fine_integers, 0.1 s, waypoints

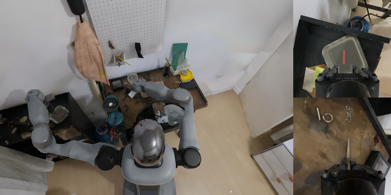R 603 214 18, 28 49 -83, 41 72 56, 9. L 411 780 49, 17 12 -98, -79 -58 -20, 32. Camera -193 -7 1211, 54 2 -84, 2 -100 -1
60292,21398,1834,7375,27672,8540,886,41149,78044,4894,-26374,13357,-1453,3159

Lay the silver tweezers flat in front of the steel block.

60248,21406,1988,7455,27703,8543,2086,41135,78000,4854,-26322,13507,-1484,3279
